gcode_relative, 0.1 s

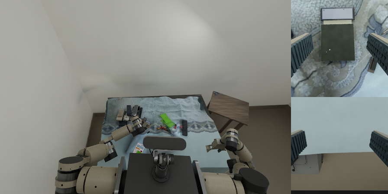R 290 -447 118, 0 -1 -100, 2 -100 1, 76. L 535 83 44, 39 -24 -89, -52 -85 0, 66. Camera -123 67 1183, 66 2 -75, 5 -100 2

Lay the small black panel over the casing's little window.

T2 G91 G1 X-14.3 Y-10.1 Z-4.3 A1.5 B1.9 C-5.1 S65.5
